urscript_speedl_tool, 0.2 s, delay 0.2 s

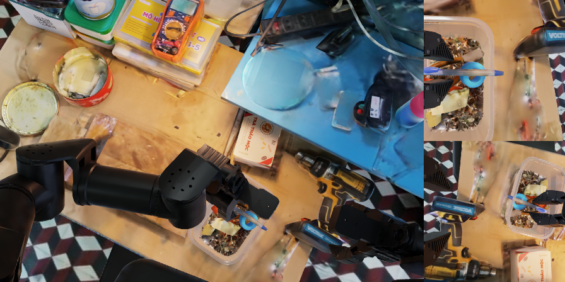R 269 922 39, -23 97 8, 35 0 94, 62. L 57 1034 104, 17 98 -12, -58 1 -81, 28. Camera 1108, 0 97 25, 100 0 0

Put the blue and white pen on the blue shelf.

speedl(in_tool([0.000, 0.000, 0.000, 0.00, 0.00, 0.00]), a=5) # right
rq_move(108) # right
speedl(in_tool([0.004, -0.003, -0.004, 0.00, 0.00, 0.00]), a=5) # left
rq_move(191) # left
